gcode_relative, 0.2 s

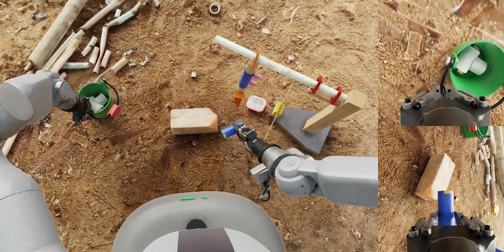R 405 -134 236, 59 36 -72, 60 40 69, 33. L 491 369 113, -1 -15 -99, 98 -21 2, 6. Camera 148 25 1255, 26 0 -97, -2 -100 0

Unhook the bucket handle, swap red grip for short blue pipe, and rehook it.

T1 G91 G1 X0.0 Y0.0 Z0.0 A0.0 B0.0 C0.0 S0.0
T2 G91 G1 X0.5 Y-0.7 Z6.4 A-5.4 B4.0 C-0.1 S0.0
